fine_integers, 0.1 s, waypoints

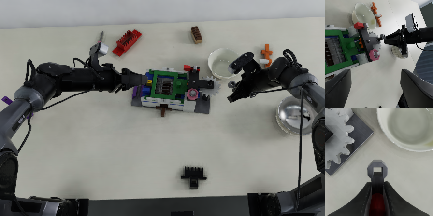R 362 -240 95, 29 25 -92, 58 -81 -4, 14. L 328 75 232, 23 -85 -48, -42 -53 74, 60. Camera -17 -1 830, 40 1 -92, -2 -100 -2
36166,-23982,9451,-27977,-8912,-5374,1367,32845,7535,23206,20825,-3239,5178,5983

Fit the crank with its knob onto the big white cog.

35667,-19495,15227,-29270,-7399,-3541,0,32850,7544,23211,20856,-3297,5207,6017
